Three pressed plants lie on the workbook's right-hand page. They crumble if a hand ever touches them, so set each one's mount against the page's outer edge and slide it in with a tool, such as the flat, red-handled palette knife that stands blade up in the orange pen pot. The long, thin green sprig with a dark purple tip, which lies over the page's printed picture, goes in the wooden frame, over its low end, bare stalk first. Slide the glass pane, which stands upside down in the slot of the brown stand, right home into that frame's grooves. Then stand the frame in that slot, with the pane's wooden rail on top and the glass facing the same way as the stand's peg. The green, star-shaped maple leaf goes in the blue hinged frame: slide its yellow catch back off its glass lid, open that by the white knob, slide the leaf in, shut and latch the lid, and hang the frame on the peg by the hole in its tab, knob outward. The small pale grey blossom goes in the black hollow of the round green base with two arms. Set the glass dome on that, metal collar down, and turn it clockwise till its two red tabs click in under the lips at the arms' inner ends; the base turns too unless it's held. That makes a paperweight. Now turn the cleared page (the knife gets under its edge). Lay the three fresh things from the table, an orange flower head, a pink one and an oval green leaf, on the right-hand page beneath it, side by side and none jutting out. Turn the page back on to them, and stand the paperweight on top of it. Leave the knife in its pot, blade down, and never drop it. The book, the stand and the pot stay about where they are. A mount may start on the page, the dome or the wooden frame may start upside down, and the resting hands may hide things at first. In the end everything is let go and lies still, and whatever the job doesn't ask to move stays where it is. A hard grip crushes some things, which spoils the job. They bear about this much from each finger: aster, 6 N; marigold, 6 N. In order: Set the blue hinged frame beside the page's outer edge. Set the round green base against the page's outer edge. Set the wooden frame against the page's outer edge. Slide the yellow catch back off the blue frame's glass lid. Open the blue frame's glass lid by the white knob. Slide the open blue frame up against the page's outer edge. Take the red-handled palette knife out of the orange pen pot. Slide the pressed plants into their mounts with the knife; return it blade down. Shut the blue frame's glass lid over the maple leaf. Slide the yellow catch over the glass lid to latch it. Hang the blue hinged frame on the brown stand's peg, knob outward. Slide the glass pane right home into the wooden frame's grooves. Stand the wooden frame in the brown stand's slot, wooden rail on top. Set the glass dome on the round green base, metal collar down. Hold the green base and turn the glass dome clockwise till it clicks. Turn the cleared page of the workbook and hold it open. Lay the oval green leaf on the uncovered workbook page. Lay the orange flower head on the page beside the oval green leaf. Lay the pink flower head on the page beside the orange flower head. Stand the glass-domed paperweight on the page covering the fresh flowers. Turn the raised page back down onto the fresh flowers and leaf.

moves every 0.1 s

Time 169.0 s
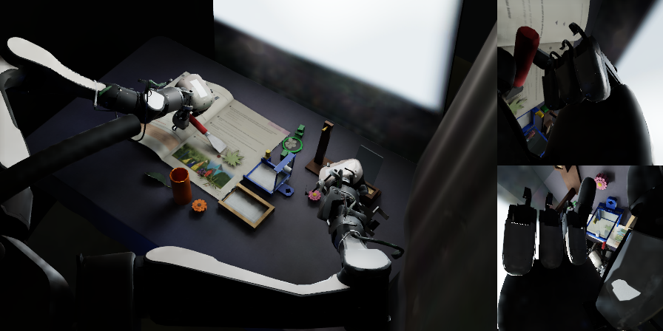C551 R550749417486599502485500401038 L461763501514599490563499578015

L512502490
L513502489
L510502492
L509501492
L509501492
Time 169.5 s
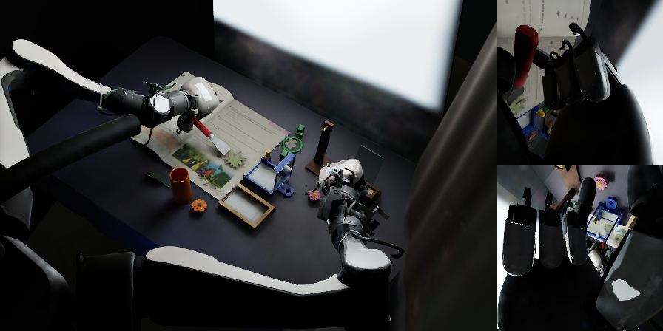C551 R550749417486599502485500401038 L464763499513599491563499578015

L509501492
L510501491
L510500492
L510500492
L508500494
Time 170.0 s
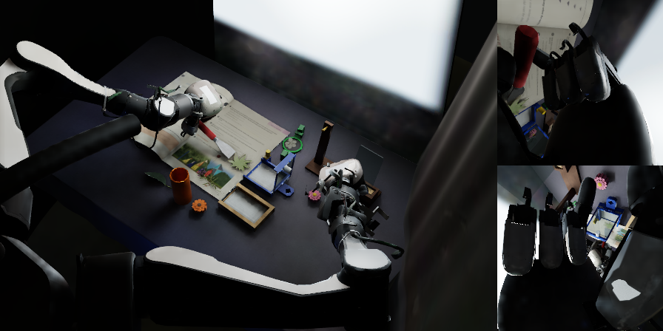C551 R550749417486599502485500401038 L467764496513599490563499578015

L505500496
L503500498
L502500498
L502500499
L502500499
L502500499
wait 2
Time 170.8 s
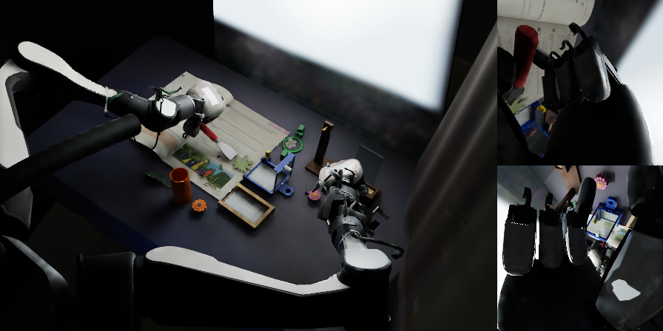C551 R550749417486599502485500401038 L468764495513599489563500578015

hold
hold
L504500496
L508500493
L511501491
L513501489
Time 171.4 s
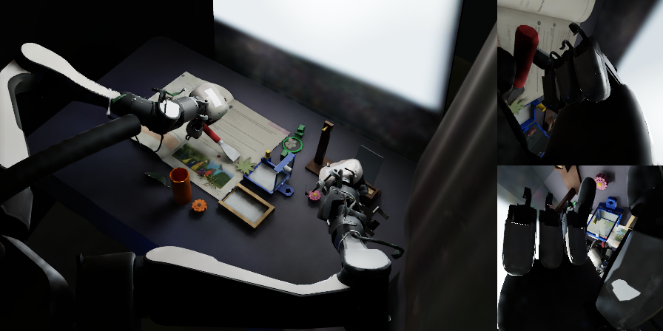C551 R550749417486599502485500401038 L470764493513599490563500578015

L513501489
L513501489
L512501489
L512500489
L512500490
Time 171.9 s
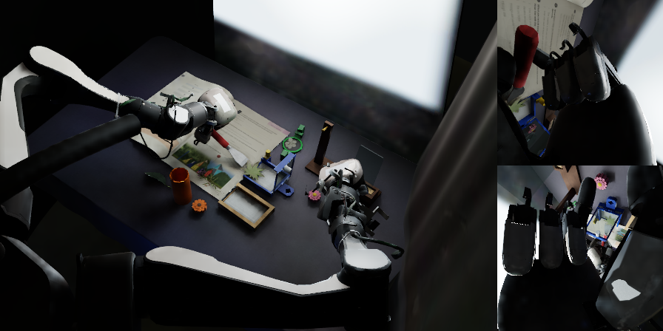C551 R550749417486599502485500401038 L476764488513599490563500578015

L512501489
L508501493
L507501494
L506500495
L507500494
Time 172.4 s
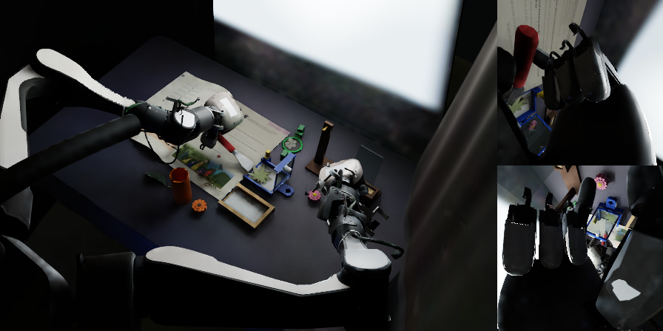C551 R550749417486599502485500401038 L479764485513599489563500577015

L505501495
L505501496
L505500497
L506500496
L506500496
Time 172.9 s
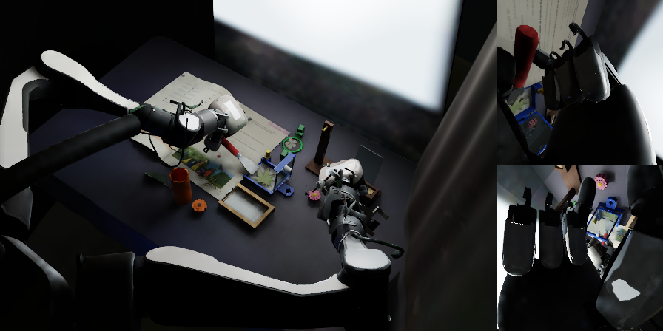C551 R550749417486599502485500401038 L482764482513598489563500577015

L503500497
hold
hold
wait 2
L490493508
L479486516
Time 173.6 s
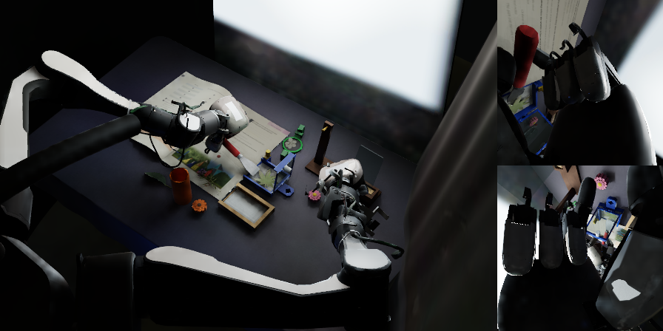C551 R550749417486599502485500401038 L482764482513598488564501577015

L468484519
L461485518501500500490
L462488514
L461493506
L459496500
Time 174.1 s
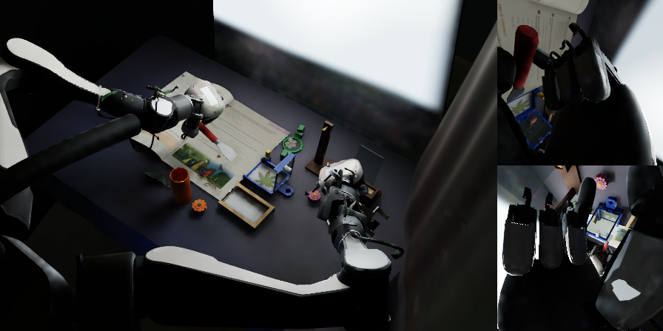C551 R550749417486599502485500401038 L467757488515598489564499577015

L460498498500501502490
L461497499
L464497499501501501490
L468497499
L474498500
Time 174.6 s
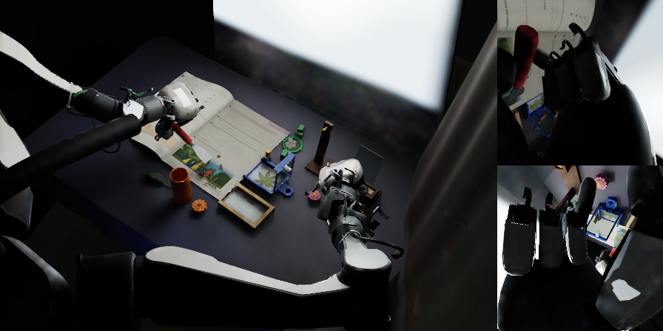C551 R550749417486599502485500401038 L451757486514598489565500576015

L481498500
L486502500500501501490
L488504499
L489505500
L490505500
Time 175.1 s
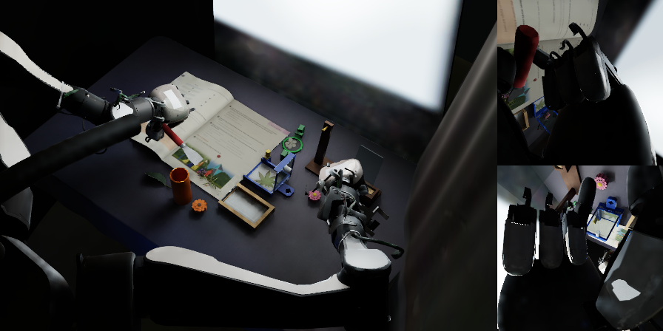C551 R550749417486599502485500401038 L446758486514598488566500575015

L491505500
L491504500
L492504500
L494503500
L496501500
